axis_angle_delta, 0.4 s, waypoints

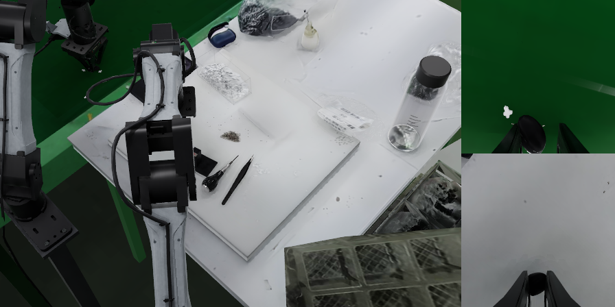R 328 181 36, 11 14 -98, 77 -64 0, 14. L 327 490 -20, -1 -1 -100, 94 34 -1, 27. Camera -75 -420 960, 39 41 -82, 72 -69 0

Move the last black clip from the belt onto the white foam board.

right gripper: 1.0
left position: -0.4 -0.3 0.3; gripper: 1.6
